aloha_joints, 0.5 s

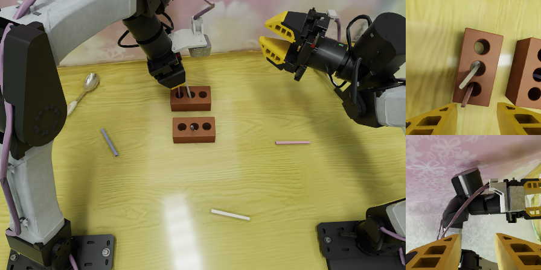R joints 13 86 34 57 -50 104, 340 -102 248, 46 89 5, -14 13 -98, 30. L joints -26 119 102 -66 19 50, 359 73 107, -5 -34 -94, -97 -19 12, 33. Camera -44 45 634, 43 -4 -90, -5 -100 2
[-0.460, 2.085, 1.773, -1.148, 0.331, 0.875, 0.35, 0.222, 1.499, 0.586, 0.999, -0.871, 1.824, 0.31]

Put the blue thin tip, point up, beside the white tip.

[-0.799, 1.544, 1.204, -0.723, -0.039, 0.766, 0.36, 0.222, 1.499, 0.586, 0.999, -0.871, 1.824, 0.32]
